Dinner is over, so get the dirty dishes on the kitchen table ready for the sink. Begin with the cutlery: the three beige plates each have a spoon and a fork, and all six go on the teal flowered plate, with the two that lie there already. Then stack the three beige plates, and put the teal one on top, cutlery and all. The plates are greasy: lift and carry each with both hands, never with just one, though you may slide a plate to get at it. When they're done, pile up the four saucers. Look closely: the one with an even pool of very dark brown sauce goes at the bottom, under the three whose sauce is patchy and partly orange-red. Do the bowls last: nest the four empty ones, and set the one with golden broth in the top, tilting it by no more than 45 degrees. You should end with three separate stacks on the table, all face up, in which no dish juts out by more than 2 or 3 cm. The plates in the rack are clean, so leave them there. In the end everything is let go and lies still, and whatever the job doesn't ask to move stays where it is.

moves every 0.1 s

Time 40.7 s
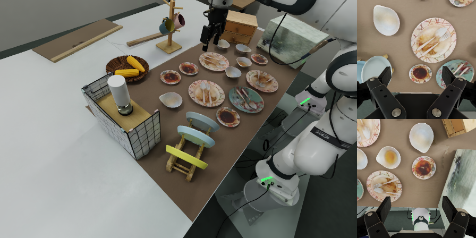C554 R675593541503600492566503575088e763545471 L545599417504600493566503575088e623550338

R500510490500495500460
R501519481501489500460
R501535465501481501460
R504546452502474501460
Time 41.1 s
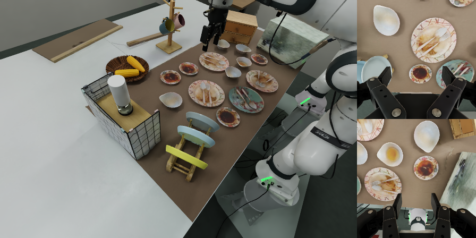C554 R673598536505600492558504582050e765545469 L545599417504600493566503575088e623550338

R508553444502470502476
R512556440503469502485
R514557439503468503500
R515557440503468503500
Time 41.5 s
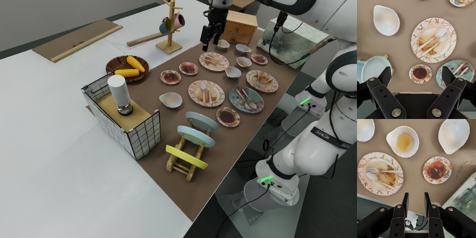C554 R672614519506600495530503595030e772544461 L545599417504600493566503575088e623550338

R515557441502468504500
R514557442502468504500
R513557442501468504500
R512556442501468504500
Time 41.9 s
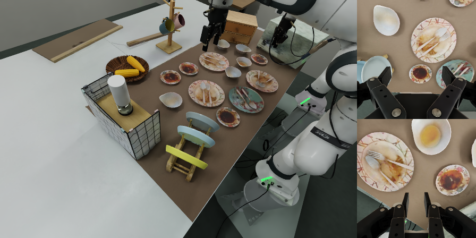C554 R674632502507600498497502600030e779544456 L545599417504600493566503575088e623550338

R511555442500468505500
R510554442500468505500
R509553443500468505500
R509553443500468505500
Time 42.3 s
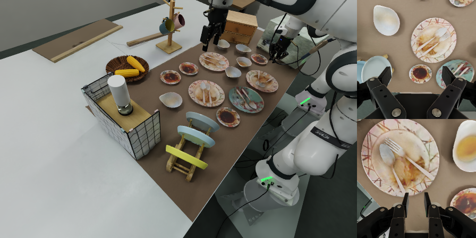C554 R675649485505600500465502594030e782544454 L545599417504600493566503575088e623550338

R508553446500469504500
R508554448499470504500
R506550463499478503500
R504547476499486503500
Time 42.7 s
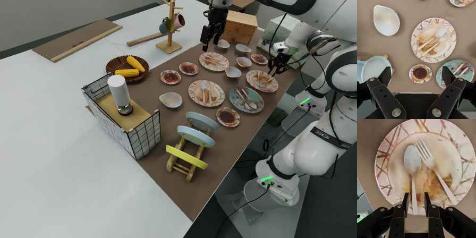C554 R677663471503600501442501582030e782544454 L545599417504600493566503575088e623550338

R501532489499493502500
R500518496498496501500
R498506498
R498500498
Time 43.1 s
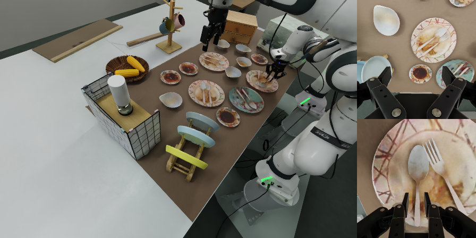C554 R678672469503600501438501578030e778544455 L545599417504600493566503575088e623550338

R497498499
R497497499
R498498499
R499498500
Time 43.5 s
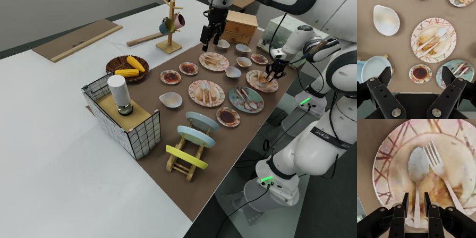C554 R677672468502600500437501578030e778544455 L545599417504600493566503575088e623550338

hold
hold
hold
hold
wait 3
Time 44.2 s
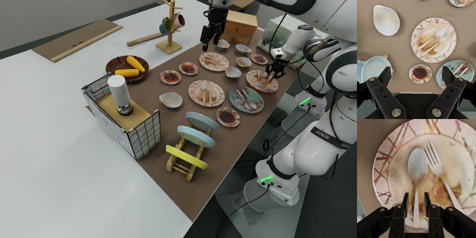C554 R677671468501600500437501578030e778544455 L545599417504600493566503575088e623550338

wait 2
R501510500
R501520500
R501523500
R500524499
R499521499
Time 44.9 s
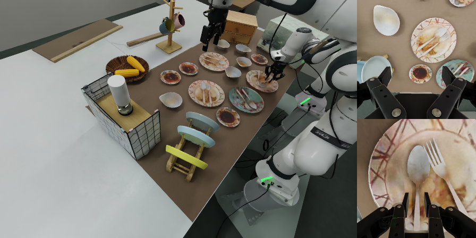C554 R677675469501600500437501578030e776544455 L545599417504600493566503575088e623550338

R498518499
R498516499
R498515499
R498512499
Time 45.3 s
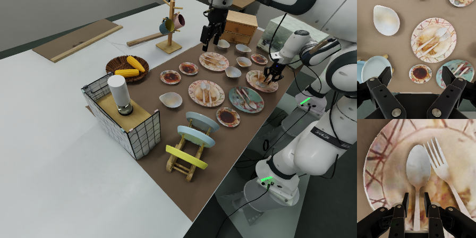C554 R677678469501600499437501578030e773544456 L545599417504600493566503575088e623550338

R498509499
R498507499
R499506499
R499505499
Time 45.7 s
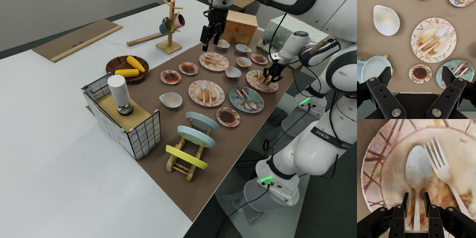C554 R677680468501600499437501578030e772544457 L545599417504600493566503575088e623550338

R499504500
R500503501
R500503501
R501503501
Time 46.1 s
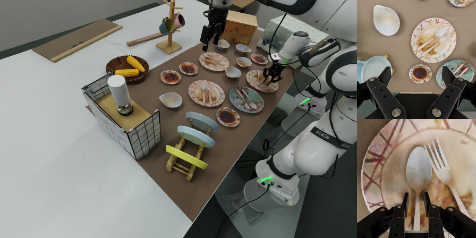C554 R677680468501600499437501577030e771544457 L545599417504600493566503575088e623550338

R501503501
R501503501
R501502501
R501502501
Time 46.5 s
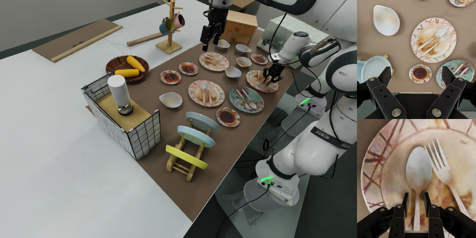C554 R677680468501600500437501577030e771544457 L545599417504600493566503575088e623550338

R501502501
R501502501
R501500502500501500470
R502498503500501500471
R503499503500501500472
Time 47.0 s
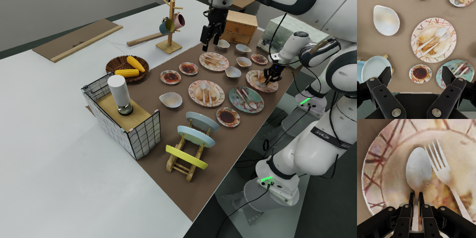C554 R676680468501600500437501577011e772544457 L545599417504600493566503575088e623550338

R504496503500501500489
R504496503500501500491
R504496503500501500491
R504479503500501500491
R504463503
R490455490500493500491
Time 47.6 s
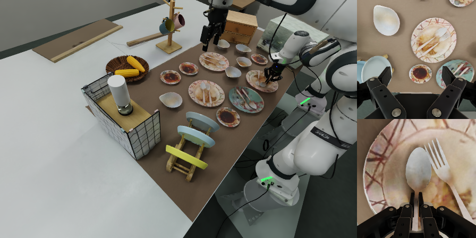C554 R677679468501600500437501578010e772544456 L545599417504600493566503575088e623550338

R473450476500485500491
R457461459500476500491
R447474448499470499491
R441486443499467498491
